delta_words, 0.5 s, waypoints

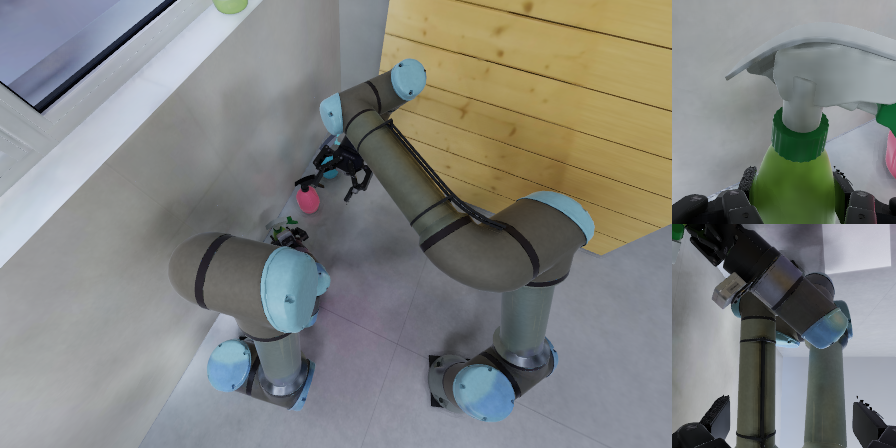R -40 587 355, -50 32 -81, 85 0 -52, 87. L -227 878 367, -48 56 68, 82 1 57, 56. Camera 965, -4 91 42, 100 4 0

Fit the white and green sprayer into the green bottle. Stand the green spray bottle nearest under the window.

R right 0 tipaway 0 open 1 L down 12 tipaway 0 close 33
